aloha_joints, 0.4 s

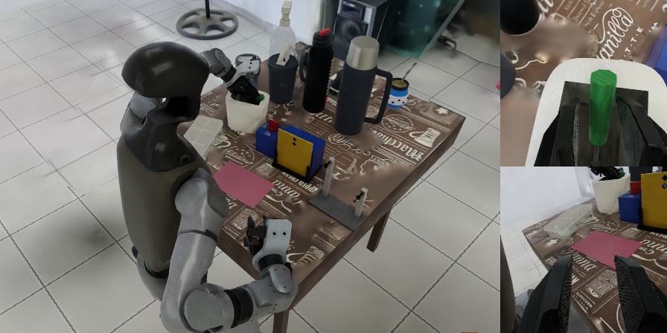R joints 52 -51 -18 -27 60 -14 70, 108 -148 149, 44 90 -5, 86 -43 -27, 27. L joints -75 64 -63 46 -47 20 -56, 408 227 109, 51 -46 -72, -73 -68 -8, 26. Camera -240 -574 864, 43 56 -71, 79 -61 0
[-1.316, 1.109, -1.099, 0.807, -0.813, 0.347, -0.975, 0.31, 0.899, -0.882, -0.317, -0.473, 1.049, -0.237, 1.214, 0.33]

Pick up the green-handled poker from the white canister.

[-1.316, 1.122, -1.099, 0.774, -0.814, 0.359, -0.959, 0.00, 0.899, -0.882, -0.317, -0.473, 1.049, -0.237, 1.214, 0.35]
